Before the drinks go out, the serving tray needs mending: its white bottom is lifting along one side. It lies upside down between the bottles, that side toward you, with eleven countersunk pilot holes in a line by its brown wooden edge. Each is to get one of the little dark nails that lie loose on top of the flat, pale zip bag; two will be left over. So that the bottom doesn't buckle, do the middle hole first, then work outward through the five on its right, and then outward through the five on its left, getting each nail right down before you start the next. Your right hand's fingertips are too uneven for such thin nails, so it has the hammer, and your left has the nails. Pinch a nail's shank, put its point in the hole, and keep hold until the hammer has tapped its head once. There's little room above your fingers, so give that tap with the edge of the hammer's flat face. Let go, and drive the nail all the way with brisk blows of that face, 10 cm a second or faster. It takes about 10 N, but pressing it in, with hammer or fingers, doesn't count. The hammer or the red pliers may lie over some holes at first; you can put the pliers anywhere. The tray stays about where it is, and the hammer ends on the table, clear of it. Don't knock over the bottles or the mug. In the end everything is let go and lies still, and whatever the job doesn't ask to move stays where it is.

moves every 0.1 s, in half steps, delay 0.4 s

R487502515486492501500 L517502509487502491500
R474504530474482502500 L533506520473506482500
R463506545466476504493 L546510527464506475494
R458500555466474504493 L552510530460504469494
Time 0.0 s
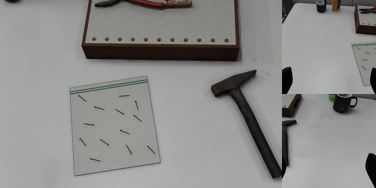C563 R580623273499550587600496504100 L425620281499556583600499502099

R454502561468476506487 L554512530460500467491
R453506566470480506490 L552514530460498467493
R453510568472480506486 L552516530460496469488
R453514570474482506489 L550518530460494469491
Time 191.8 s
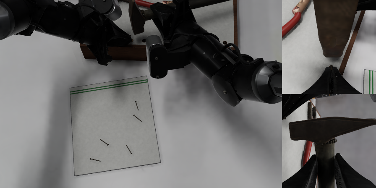C563 R498648366444523580501404528021 L482663361564574521529501404000

R496496498 L496506494
R496496498 L498506496
R496498498 L498504496
R498496498 L498504496
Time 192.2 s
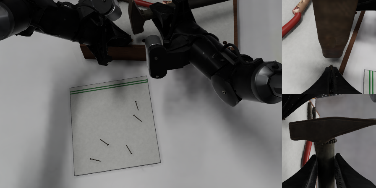C563 R498648366444523580501404528021 L482663361565573521530501405000

L498504496
L498504496
L498504496
L498504496
L498504496
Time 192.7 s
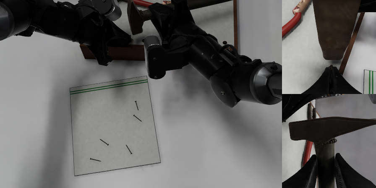C563 R498648365444522580502404528021 L482663361565573521530501405000

L500504496
L500504496
L500502496
hold
L500502498
R494474500 L498502498
R488448501 L498502498
R490482501
R492526501 L500502496
R498570500 L500502496
R500596500 L500502496
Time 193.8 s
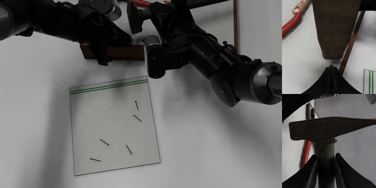C563 R497646365444522580502404528021 L482663361565573521530501405000

R502544498 L500502496
R502480498 L500502496
R504452498496500494490
R502450498494500506490
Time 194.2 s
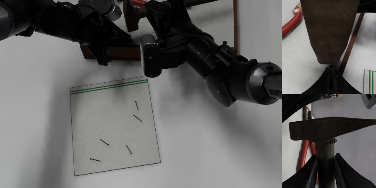C563 R496651366444521580503404527021 L482663361565573521530501405000

R500462498491500519490
R498480498490500527490 L502502496498502500514
R498488498488500529490 L500502496498500500512
R500490498493498521490 L488488495500500500508
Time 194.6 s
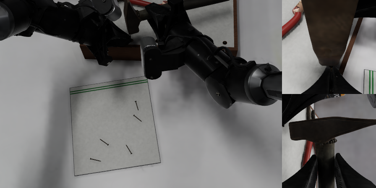C563 R496645366444520580503404526021 L482663361565573521530501405000

R502496500497498510490 L474476498
R498532498503498488490 L465464486496490498500
R494564496508500469490 L465454480490480495500
R492588495511500455490 L474452478481470489500
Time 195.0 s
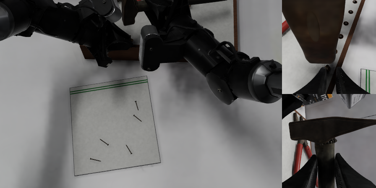C563 R495642366442515580518407531021 L482663360565574519528500404012

R487600491510500449490 L484450479477466486500
R496540496503500482490 L492454478475462484500
R504480504495500512490 L494458478473462484500
R512460503482500533490 L494460478473462486500
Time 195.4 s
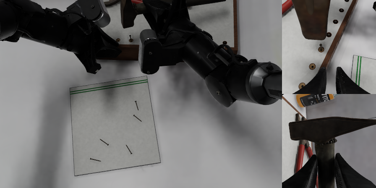C563 R495646365442517580510405528021 L476662355563576517533494406012

R518436505481500543490 L496460478471460484500
R510478503491500515490 L496462476471460484500
R502534498501498482490 L498464476471460486500
R493582492509498457490 L498466476471462486500
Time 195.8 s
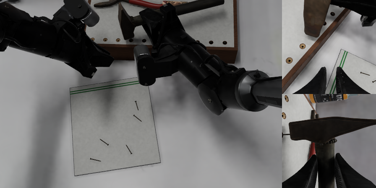C563 R493649365443519580506404526021 L472660347563577515552474419012

R489602489510500449490 L498466478471460486500
R496550494501500480490 L498468476471462486500
R506484502493500513490 L500470476471462486500
R514458505482498533490 L500472476471462486500
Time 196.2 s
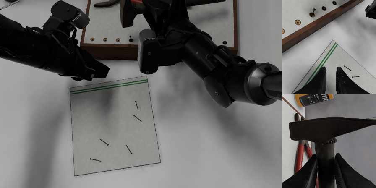C563 R495647365443517580507404526021 L471659339563577513566457438012

R519434507479498544490 L500472478471460488500
R510478503491500515490 L501472480471460488500
R502536498501500482490 L503474480471460488500
R493584492507500457490 L503476480471460488500
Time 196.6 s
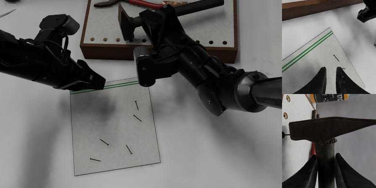C563 R493650365443518580506404526021 L469659331563577509574444463012

R489606487508500449490 L503476482471462488500
R495552492501500480490 L503476484469460488500
R504486502493500513490 L503476484469460488500
R512458505482498533490 L503480484469460490500
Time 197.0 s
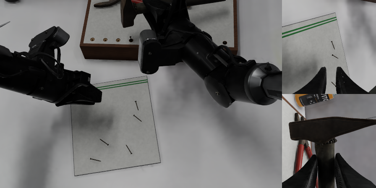C563 R495648366443517581508404526021 L468659324563577507577437491012

R516434505481498543490 L503480484471462490500
R512478503491500515490 L503482486471462490500
R502534498501500482490 L503484486471462490500
R495582492507500457490 L505484488469460490500
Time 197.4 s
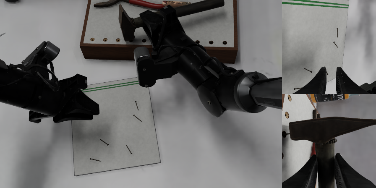C563 R493650365443518580506404526021 L467659317564577503575437521012

R489604487508500449490 L505486490469460492500
R495552492501500480490 L506486494469460492500
R504488502491498513490 L504488494467460492500
R512458505482498533490 L504490496467462492500
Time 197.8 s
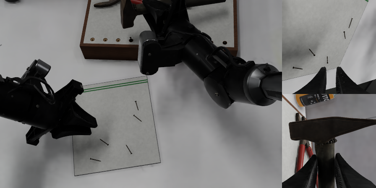C563 R495648365443517581508404526021 L466660310565576499568443547012

R518434505481498543490 L506490498467462492500
R512478503493500515490 L506494498468462494500
R502534498501500482490 L506498498466462494500
R493582492509500457490 L504502502464462495500
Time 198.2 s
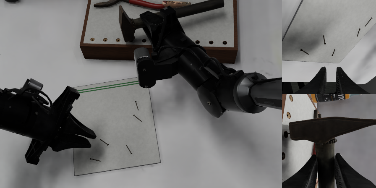C563 R493651365443519580506404527021 L466662305566575495556456570012

R489604487508500449490 L504506504464462495500
R496550494501500480490 L506508506468468496500
R504486504491500513490 L507510508472472496500
R512458505482498533490 L507512512480480495500
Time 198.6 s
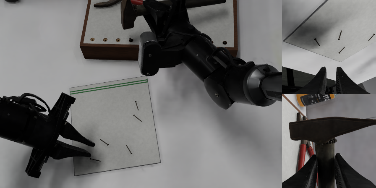C563 R495649365443517581508404526021 L466663301566574491542472586012

R516434505481498543490 L507512516484486495500
R510476503493500515490 L507504520492492495500
R502534498503500484490 L508496524500492494500
R495580492509500459490 L506490530506494496500
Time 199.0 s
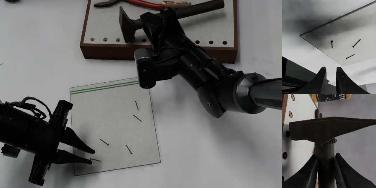C563 R494652365443519580506404527021 L465666298567573486530490595012

R491594489509500455490 L506490530506494496500
R491574491505500464490 L506490530506494496500
R496524498501500486490 L506488530506494496500
R502510502494498496490 L506490524506496496500
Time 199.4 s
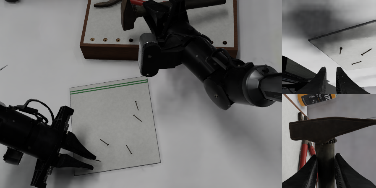C563 R495650365443518581507404526021 L465668297568572483529496596012

R506504504488498505490 L505494516
R506496504488498507490 L503496508
R506490504490498507490
R506484506492500507490
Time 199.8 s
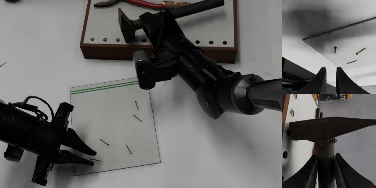C563 R493654365445519582497402521021 L466667299569571485527494596012

R504482506494500506490
R504484506494500506490
R504484506494500506490
R504484506496500504490
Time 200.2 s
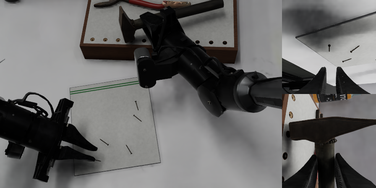C563 R493653365444520580501403526021 L466667300569571486526493596012

R504488506
R504494506
R504496506
R504498504
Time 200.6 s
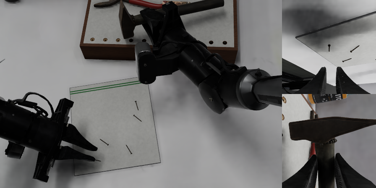C563 R493651365444520580505404527021 L466667300569571486526493596012

R504498504
R502498504
R502498504
hold
hold
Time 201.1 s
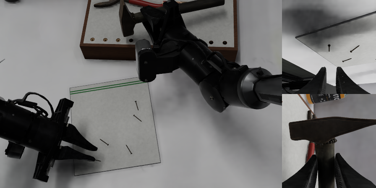C563 R494650365444519580506404527021 L466667300569571486526493596012

hold
hold
hold
R506484498495500516490 L500506500496498500500
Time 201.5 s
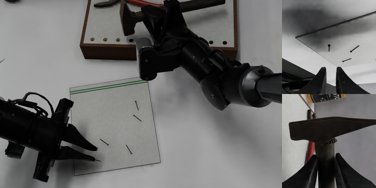C563 R494649366444520580505404528021 L466667300569571486526493596012

R512470495490500533490 L502514500494498500500
R506502494497500512490 L502518500492498501500
R499544492507500485490 L502520500490500501500
R493580488513498461490 L502520500490500501500
R489604483513500451490 L502518500490498501500
R495552488503500482490 L502518496494500502500
